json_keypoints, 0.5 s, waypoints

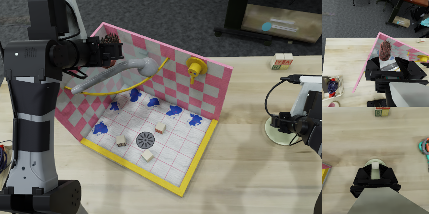R 417 -336 34, 57 0 -82, -1 -100 -1, 28. L 452 226 350, 69 -13 -72, -7 -99 11, 73. Camera 8 7 843, 49 9 -87, 5 -100 -7
{"right": {"points": [349.1, -335.8, 133.3, 417.3, -312.2, 34.4, 416.6, -360.4, 34.2]}, "left": {"points": [369.1, 241.3, 435.6, 448.1, 179.5, 354.9, 454.9, 271.8, 344.6]}}

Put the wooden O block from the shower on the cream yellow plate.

{"right": {"points": [349.0, -335.8, 133.2, 417.4, -304.4, 34.4, 416.5, -368.2, 34.1]}, "left": {"points": [368.3, 241.6, 435.4, 447.3, 179.9, 354.9, 454.2, 271.4, 344.5]}}
